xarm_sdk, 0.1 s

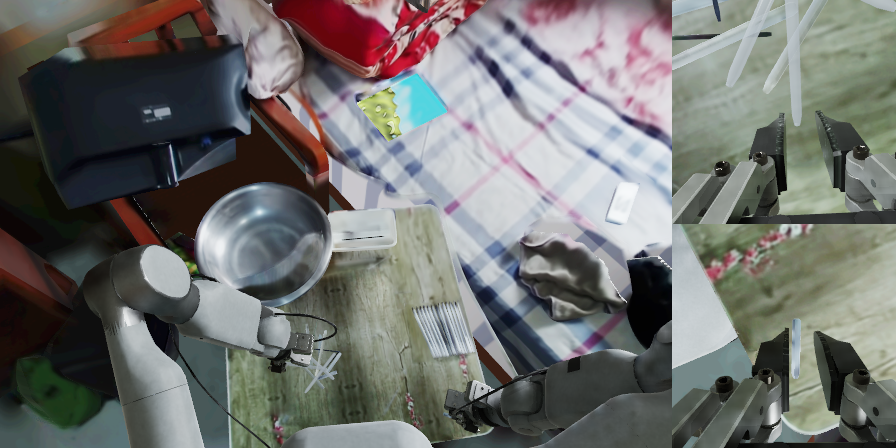R 173 -270 84, 8 21 -97, 93 -36 -1, 19. L 325 133 42, 0 0 -100, -97 22 0, 19. Camera 75 16 1336, 44 -3 -90, -6 -100 0
right.set_servo_cartesian([173.4, -270.2, 84.3, -179.7, -13.1, 68.6])
right.set_gripper_position(161)
left.set_servo_cartesian([324.8, 133.1, 41.8, 179.9, -0.1, -102.9])
left.set_gripper_position(164)

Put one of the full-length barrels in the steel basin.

right.set_servo_cartesian([173.4, -270.2, 84.3, -179.6, -13.2, 68.5])
right.set_gripper_position(164)
left.set_servo_cartesian([324.5, 131.9, 36.0, 179.9, -0.2, -102.7])
